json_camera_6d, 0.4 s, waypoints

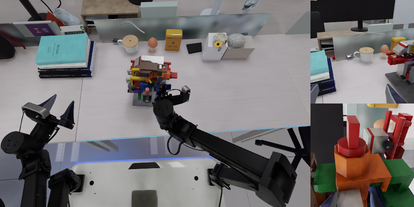R 17 -83 640, -13 -82 56, 1 57 82, 37. L -339 -10 590, 34 -87 36, 94 32 -11, 72. Camera 793, 1 -39 -92
{"right": {"position": [0.017, -0.083, 0.640], "rotation": [0.991, -0.117, 0.065, 0.013, 0.568, 0.823], "gripper": 0.037}, "left": {"position": [-0.339, -0.010, 0.590], "rotation": [0.022, -0.377, -0.926, 0.940, 0.323, -0.109], "gripper": 0.072}}

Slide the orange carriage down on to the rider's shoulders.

{"right": {"position": [0.016, -0.065, 0.671], "rotation": [0.986, -0.168, 0.019, 0.090, 0.618, 0.781], "gripper": 0.036}, "left": {"position": [-0.339, -0.010, 0.590], "rotation": [0.023, -0.377, -0.926, 0.940, 0.323, -0.109], "gripper": 0.072}}
